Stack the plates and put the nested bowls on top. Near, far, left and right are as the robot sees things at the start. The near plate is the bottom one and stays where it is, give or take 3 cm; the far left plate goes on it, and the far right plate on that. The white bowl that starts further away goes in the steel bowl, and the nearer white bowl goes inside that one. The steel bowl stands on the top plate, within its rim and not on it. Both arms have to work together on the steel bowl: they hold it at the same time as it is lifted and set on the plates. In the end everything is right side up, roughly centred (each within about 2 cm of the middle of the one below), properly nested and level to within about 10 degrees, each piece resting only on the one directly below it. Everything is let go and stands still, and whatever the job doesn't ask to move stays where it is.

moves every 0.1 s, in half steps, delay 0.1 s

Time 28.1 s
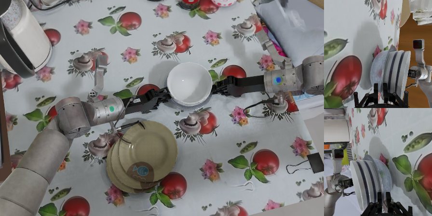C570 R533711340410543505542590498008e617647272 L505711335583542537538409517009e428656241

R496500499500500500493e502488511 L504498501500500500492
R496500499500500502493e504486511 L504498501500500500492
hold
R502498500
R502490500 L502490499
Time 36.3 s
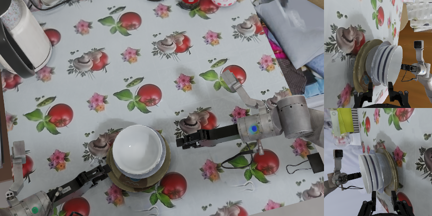C570 R512700299411543489543590505024e629640265 L467699282575542551535409524030e397621191

R477516544503500488483 L474494481
R470520559504500484500 L463492475
R458518556504500484500 L466496478
R452518548504500484500 L475498484
R447518535503498486500 L487498493
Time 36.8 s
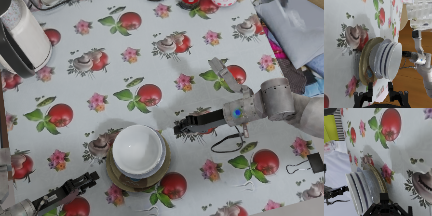C570 R506708311419558490557582506000e620645272 L460697278575542551535409524030e396614191

R447514524503498488500 L494500499
R460506513502498492500
R468504505501500496500e472518504
R471508499501500496500e476520498
R479504493
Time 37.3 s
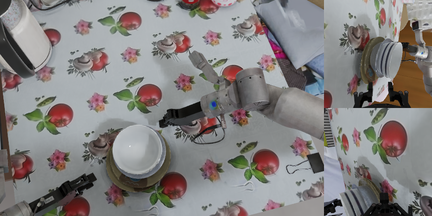C570 R498711315424564491564577508000e611648277 L460697277575542551535409524030e396613191

R485502492
R487504493
R484506490
R484506490
R489504493
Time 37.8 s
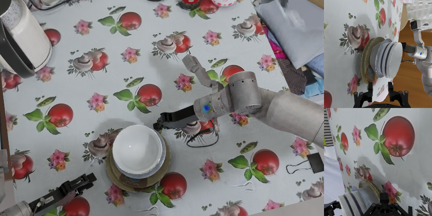C570 R495713313424564490564576508000e608650277 L460697277575542551535409524030e396613191

R491504496
R489506493
R488506491
R488504491
R490502491
